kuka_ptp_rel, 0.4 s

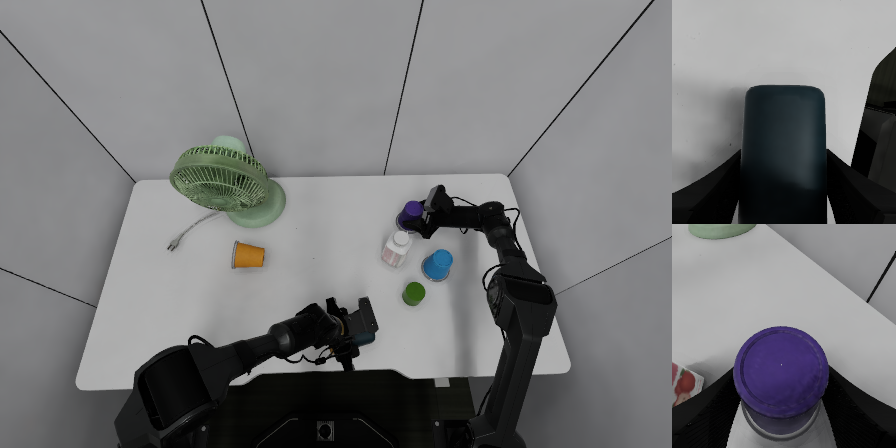R joints -12 146 -111 61 60 -104, 555 -252 53, 38 70 -60, 87 -50 -4, 61. L joints -57 117 -70 -9 31 27, 227 -64 38, 8 -31 -95, -97 -25 0, 61. Camera 79 -19 885, 47 -2 -88, -1 -100 2

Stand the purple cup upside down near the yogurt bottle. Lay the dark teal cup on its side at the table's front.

R: PTP_REL {A1 0.01, A2 -0.06, A3 0.00, A4 -0.01, A5 0.00, A6 0.05}
R: GRIP(58.4)
L: PTP_REL {A1 0.00, A2 0.04, A3 -0.16, A4 0.05, A5 0.10, A6 -0.07}
L: GRIP(58.9)
